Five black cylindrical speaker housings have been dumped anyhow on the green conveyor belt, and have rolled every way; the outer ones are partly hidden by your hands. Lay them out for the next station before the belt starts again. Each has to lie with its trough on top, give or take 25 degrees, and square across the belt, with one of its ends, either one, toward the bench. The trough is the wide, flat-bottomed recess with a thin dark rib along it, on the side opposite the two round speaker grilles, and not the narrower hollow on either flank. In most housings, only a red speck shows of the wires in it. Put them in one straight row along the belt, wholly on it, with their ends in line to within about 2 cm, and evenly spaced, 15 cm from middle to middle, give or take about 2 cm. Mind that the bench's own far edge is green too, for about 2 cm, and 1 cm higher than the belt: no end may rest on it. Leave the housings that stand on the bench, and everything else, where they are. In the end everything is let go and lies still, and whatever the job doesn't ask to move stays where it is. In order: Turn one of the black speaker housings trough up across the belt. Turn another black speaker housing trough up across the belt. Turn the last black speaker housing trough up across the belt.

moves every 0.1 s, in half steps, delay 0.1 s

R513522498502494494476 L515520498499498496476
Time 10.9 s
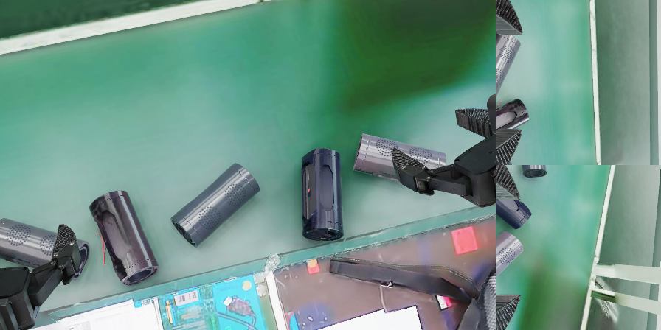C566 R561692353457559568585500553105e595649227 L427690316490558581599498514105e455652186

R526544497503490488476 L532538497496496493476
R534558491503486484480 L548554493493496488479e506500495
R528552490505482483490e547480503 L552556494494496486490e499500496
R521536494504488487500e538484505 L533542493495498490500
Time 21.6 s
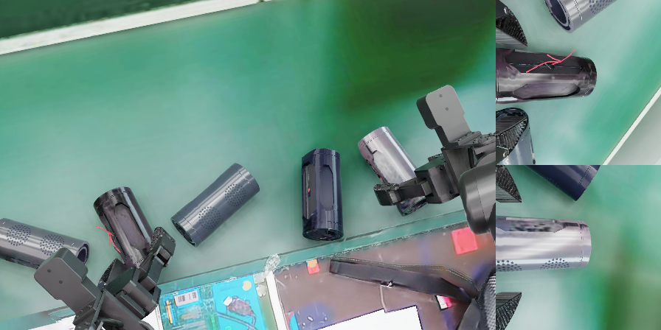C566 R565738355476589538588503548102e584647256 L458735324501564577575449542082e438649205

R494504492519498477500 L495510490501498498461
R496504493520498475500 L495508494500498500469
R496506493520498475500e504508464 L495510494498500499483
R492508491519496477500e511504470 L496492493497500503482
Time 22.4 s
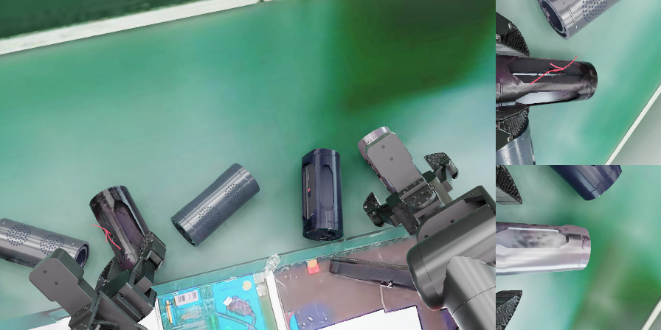C566 R565737356504577563580460544094e581651243 L457733322496567574579456543061e435648204

R498508491499500498460e522496509 L499496502485512531490
R505504497499498498465 L499496504487512531490
R498504499500498500480 L498496501487510531490
R495490494498498501488 L501496502487510531490
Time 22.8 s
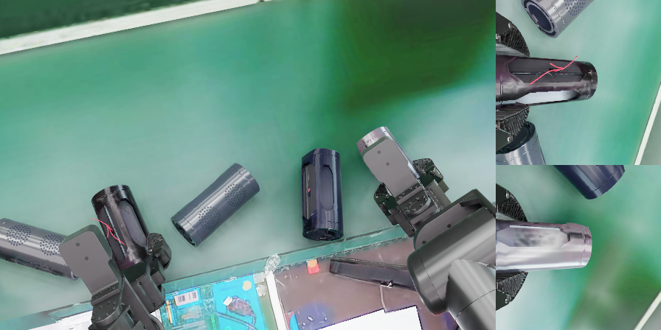C566 R566737356506576565579457544055e584650243 L456732321485573566589482541061e434647209

R498476493498500501488 L505498504489510530490
R498476499500500500488e526494504 L503500503492506519490
R499482504494500513490e536490513 L500502500492506521490
R503484505487498523490 L494502498489508530490
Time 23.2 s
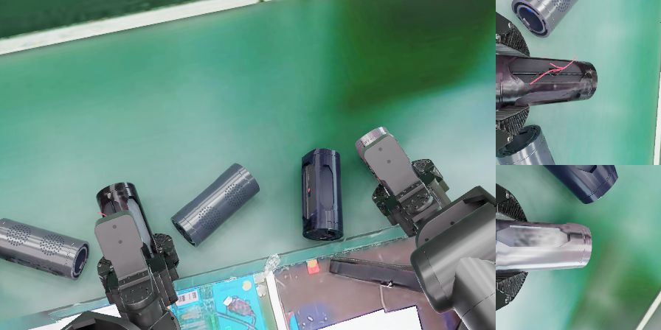C566 R564735353503579562581462545055e587650243 L456731322474574562593502537061e436647215

R507482511486500527490 L502500501488510532490
R509488511486502527490 L502500501488510534490
R508494509485502529490 L498504501488510534490
R508496507485502529490 L498508501490510535490
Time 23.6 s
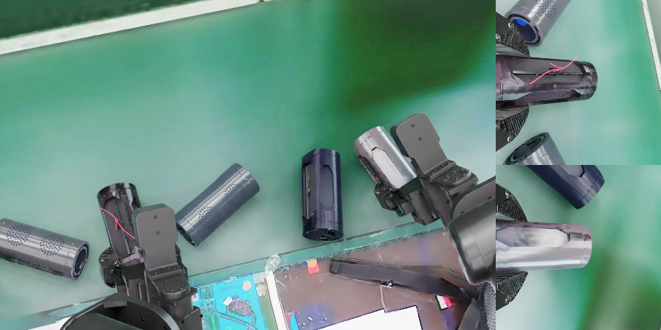C566 R563734353485584551586486549055e592648247 L456732321460572557592527530061e440646222

R510494507486502527490 L496512499491508531490
R508494509486500527490 L499516498493508525490
R510496509493500517490 L496512499495504515490
R510496509491502516490 L497506497498502506490
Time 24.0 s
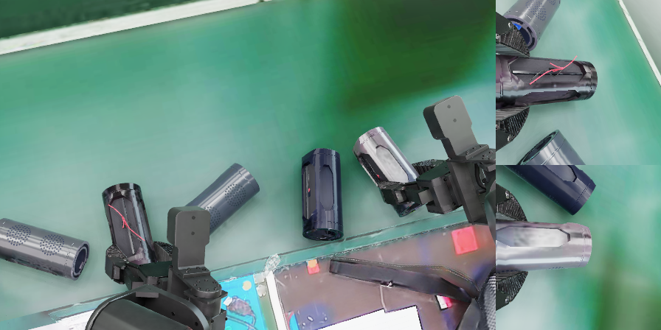C566 R563733353467585542586509550055e595645252 L456734321450566556586545523061e446646227

R499498502486502527490
R508498509486502527490
R510502507484502527490 L496502499
R507508506487502523490 L496502499
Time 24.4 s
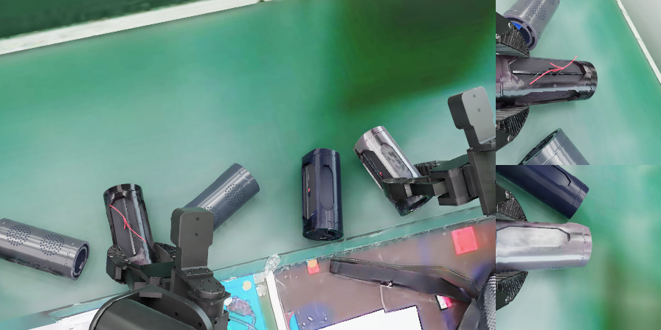C566 R563734353452581533583530547055e596642258 L456734322450566556586547522061e447646228

R506512508490500520490 L496502499
R503510503492500512490 Le493494510
R505504504 L496502499e493494510
R501498504 L494498500
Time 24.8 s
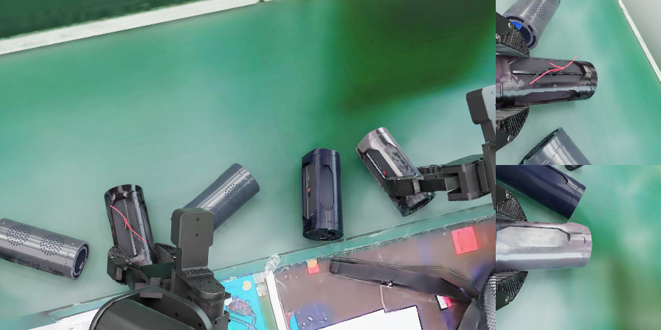C566 R563736353442577528579543544055e595639266 L456734321450566556586546522061e446645228

L496500499
hold
hold
hold
R499504502504500495490 L501510496496500507506
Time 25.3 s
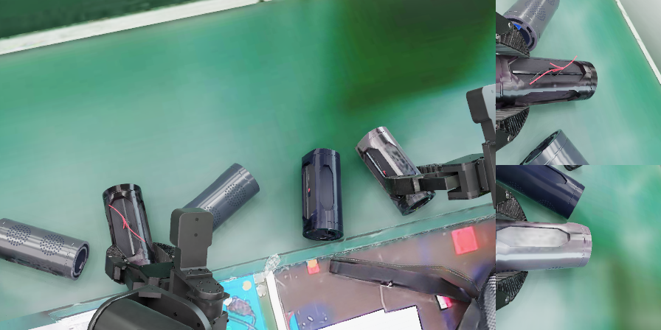C566 R563736353442577528579543544055e595639266 L455734321450565556586547522061e446645229

R502510501505500491490 L502518494492504514500
R499514496505500491506 L505514497495504511514
R499516496505500491500 L502512499
R497512497504500495514 L501508496498500499518
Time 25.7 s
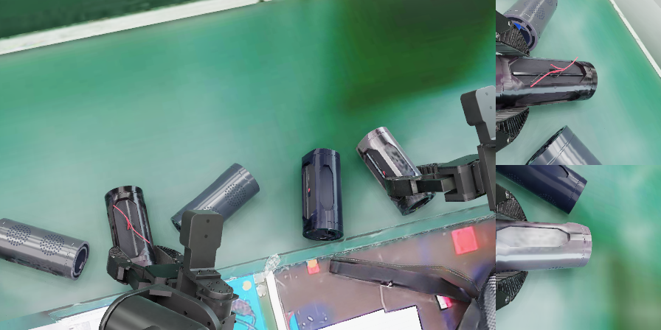C566 R564737354447579531581537545055e595640264 L455736321446564555582553519066e449645231

R498510499 L503504497498500499512
R501506498498500499524 L502502499500500500507
R502504494498500499517 L502500499
R501502498501500498511 L513486485501498496500
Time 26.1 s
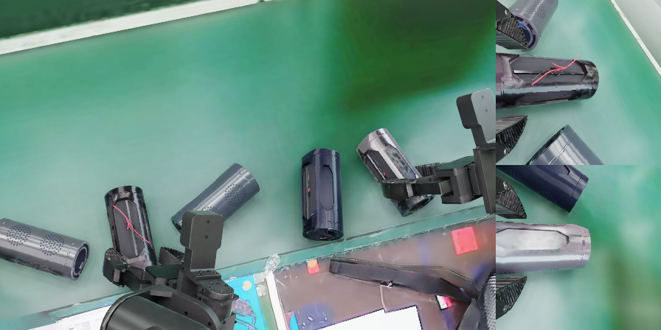C566 R563738354448579532582536546074e594641264 L455736321446563555582553519080e449645231

R502504494 L525472472502494494500e474504482
R500504492502500492521 L523460463506488485500e464506466
R498502491504500487520 L519448464512484481500
R494502492503500490516 L509464471508486486500
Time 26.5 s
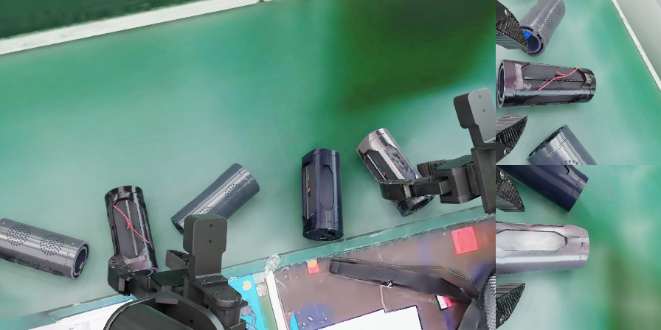C566 R563738354451580534583531546090e594641262 L459729316446564554584547527080e445646227

R496502493508500486507 L483472480509486484500
R504504495513500477500 L455466484512482481500
R497504489510498482500 L451472488508484486500
R498504491511500478500 L461482492509482484500
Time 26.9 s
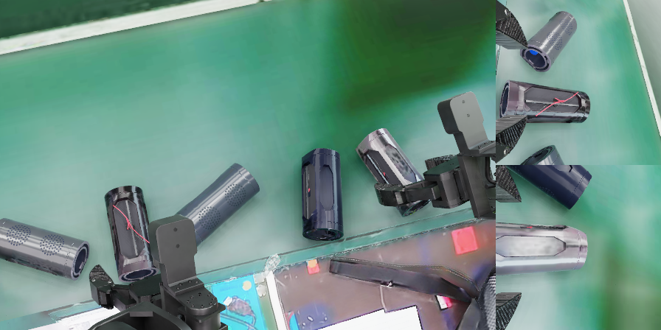C566 R563737355461583540586518548102e594644256 L454721313448566553585535540080e437646219

R502506492515500471500 L456488493513478479500e488506455
R493504489515498469500 L452492494515476477500e493508452
R497504489515498469500 L459496492515474477500
R492504491515498469500 L466500494513476477500
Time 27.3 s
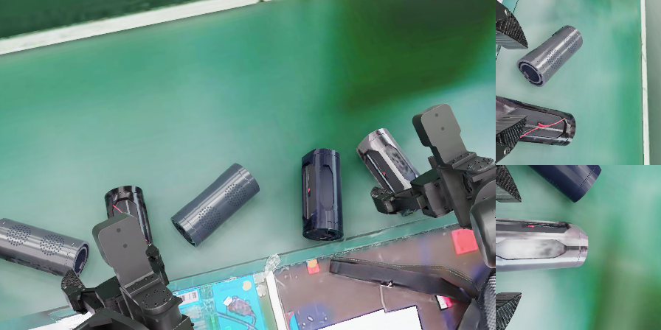C566 R564737355479584550587493548102e593647250 L446718313449568552581517556080e434647212

R495506488515500469500 L470502495513476477500
R493506489515498469500 L470500495515474477500
R495508488515498469500 L474502495515476477500
R493506489515500469500 L479504494513476477500
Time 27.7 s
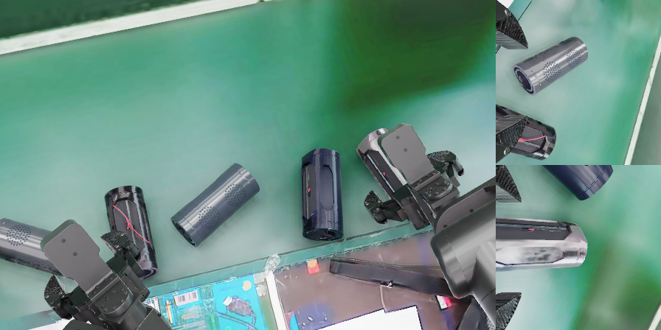C566 R565736355498580561582467546102e589649245 L439717313452571552571497570080e434648206

R493506489515500469500 L481504494513476477500e522510473
R493508489511498476479e491502502 L482502497515476477500e524510474
R495508490508498481479e500498506 L481504494515474477500
R502502499505498489460 L480504496516476475500
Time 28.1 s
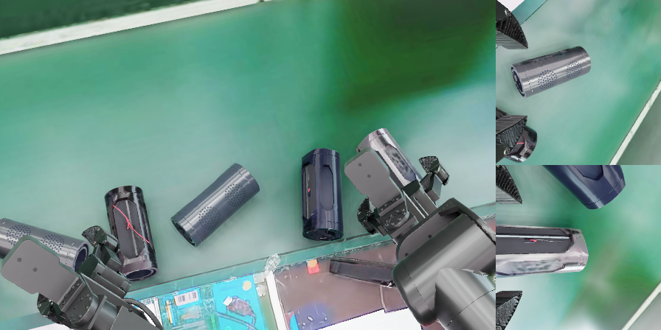C566 R564737354513572569574447541094e585650244 L435717313454573552556478580080e437649202

R499504498501500496460 L482506497514476475500
R503506497499500498466 L480506496513474477500
R499506496498500499480 L482508497515476477500
R498492493498500501484 L483514495511480483500
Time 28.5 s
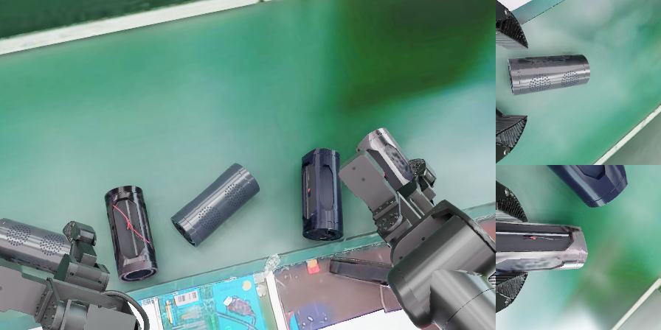C566 R564736355515570570572444540059e585650245 L431717313458574553536460584080e441650199

R498482491497500503484e525494501 L485516494506486487500
R501476496499500502484e526494504 L493512496505490491500
R505476504495502511490 L495508494502496494500
R500482500486506525490 L501508496e485496502
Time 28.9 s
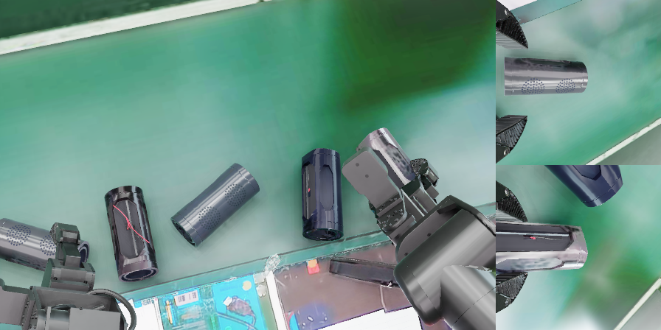C566 R563734353513573567575448542059e588649245 L429719313459575553525453585080e443651198

R511486505486510527490 L499504498e482496505
R512490508488510528490
R509494505487510530490 L503504497
R510492507487510530490 L501504496
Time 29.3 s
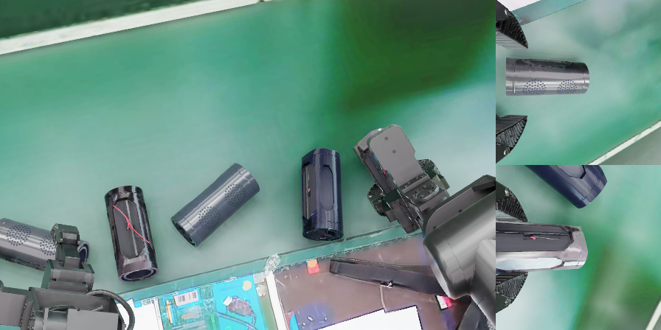C566 R562733353499581558586471543059e591648246 L429719313460575553524453585080e441651198

R510494507487510530490 L499504498
R512496508489510530490
R513498506489510530490
R512498503488510528490
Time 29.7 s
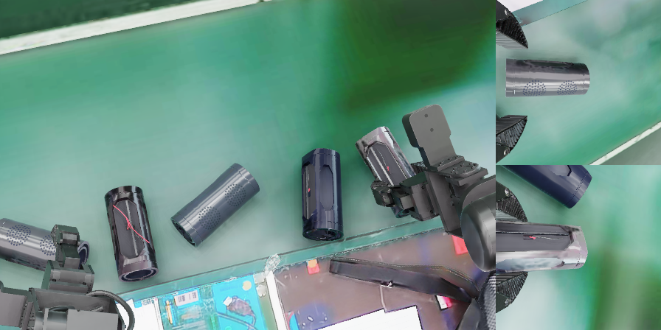C566 R562732353482585550592496539059e594647248 L429719313460575553524453585080e441651198

R511496505490510528490 Le488496507
R508496507489510530490 Le486496506
R511498505489512530490
R508498507491510531490
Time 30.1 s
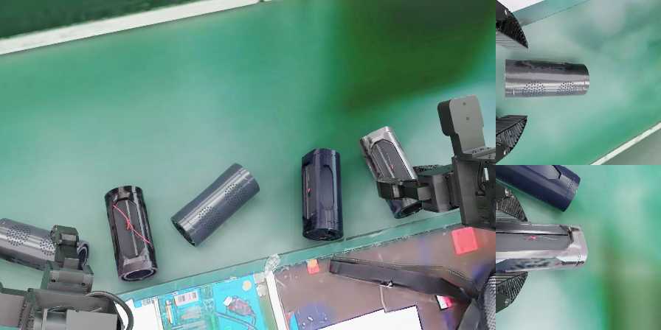C566 R562732353466583544592521533059e595645251 L429720313460575553524453585080e439650199

R509504505490510533490
R512508503488510532490
R510512503492510527490
R507512504494508521490
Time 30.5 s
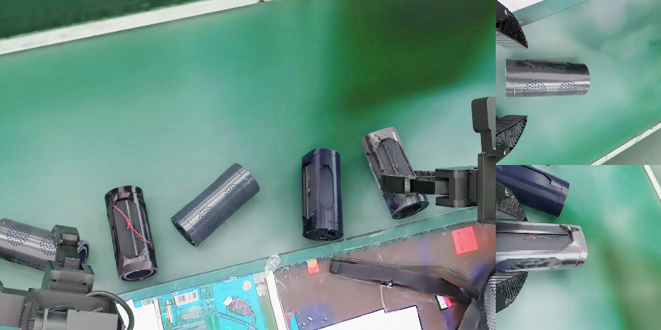C566 R562733353449576540586545525059e596644255 L429720313460575553524453585080e439650199

R504510501496504513490
R505502504
R501498502
hold
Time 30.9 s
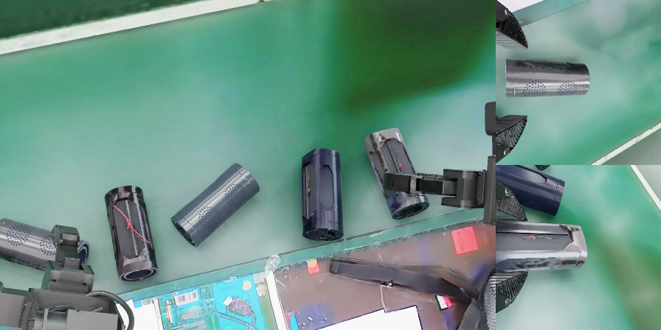C566 R563735353444572540583552522059e596643258 L429720313460575553524453585080e439650199

hold
R503506505500500494506 L496514499509498498500
R504514507502502486500 L491528495516498496500
R498514506502502492514 L492540493521498494500
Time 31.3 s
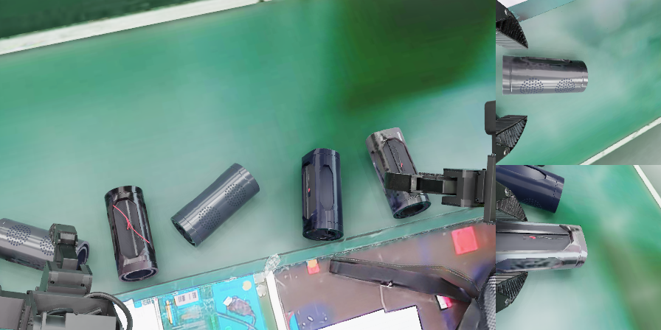C566 R564735354447574541585549521059e595643258 L428721313461573556524449583080e440650198

R492510498 L487538502528498491500
R500510494498500499520 L481548515518498495500
R499506496499498498513 L474554526505498497500
R499504496499498498508 L477538535
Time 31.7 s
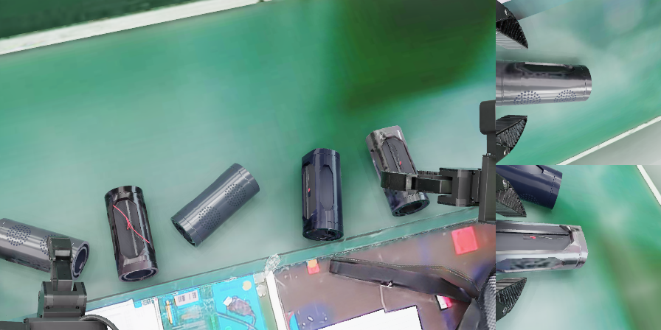C566 R563736355448574542585547521076e595643258 L425730315463565566521437574080e443651198

R501502496 L480526532
R515484486501502496500 L490518520
R526464474502502494500 L496510513
R521452463503504490500 L498504508500500500462e488496513
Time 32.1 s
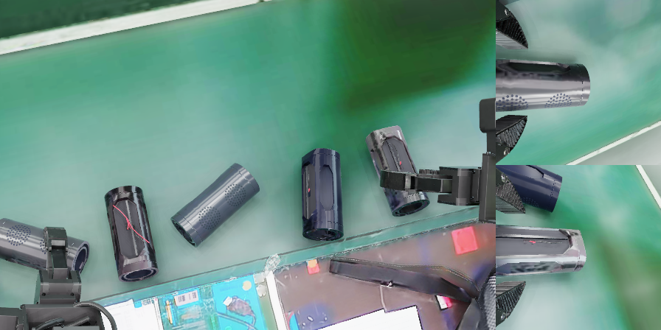C566 R564733354449575542586546522081e596644255 L421735320463565566521436574080e444651205

R509446461505506485500 L501502504502500501462e485496510
R496456463503504488500 L501498504502502501469
R475470465503504490500 L502504499500502500482
R454478466503504488500 L502504499498500499482
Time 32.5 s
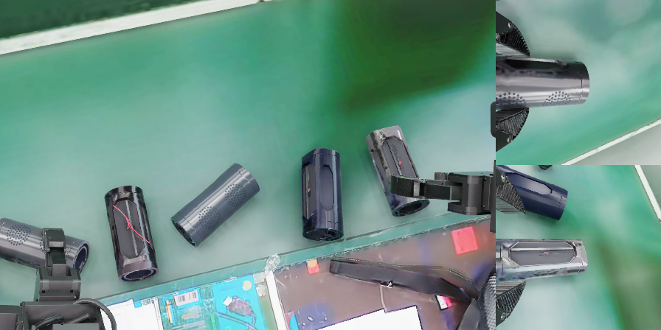C566 R565723348458578546591537520081e597647243 L421735321463564567521435573062e443651207

R438478463503504490500 L503504497498500499481
R437486465503504488500 L503492497
R434492468504504487500 L503480497498502501490
R442498470503502488500e477508472 L502476501
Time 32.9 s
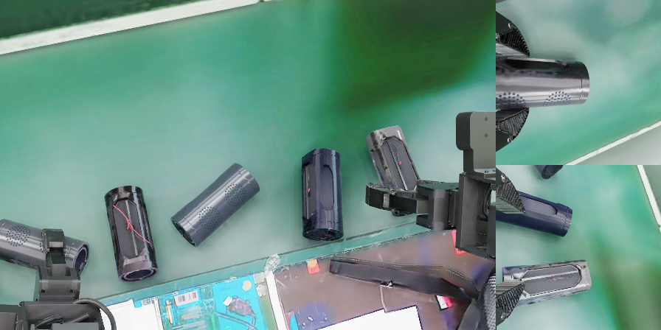C566 R554719342467580550594528517081e590650234 L421735320463566566520437575062e442650206

R449500475503504488500e486504477 L501476504488508505490
R459504475503506482500 L502478501475514507490e453484509
R450504477505504483500 L498476508474518511490e453482519
R454504480505504483500 L501482511476518512490
